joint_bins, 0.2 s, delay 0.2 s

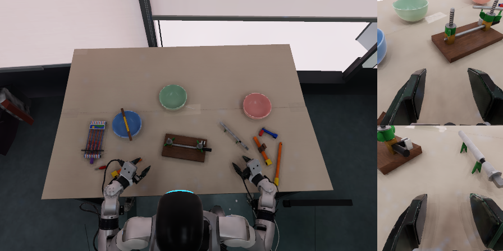R joints 5 -33 -17 -2 25 13 45, 270 -230 34, 77 52 -37, 53 -84 -7, 49. L joints 12 39 23 -33 -29 31 -40, 253 170 83, 72 -60 -36, -64 -77 0, 48. Camera -1 -8 1077, 39 -1 -92, -1 -100 0

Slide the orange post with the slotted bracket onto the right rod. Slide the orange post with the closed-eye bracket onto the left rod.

123 115 120 144 129 130 134 149 118 155 129 165 132 115 97 150
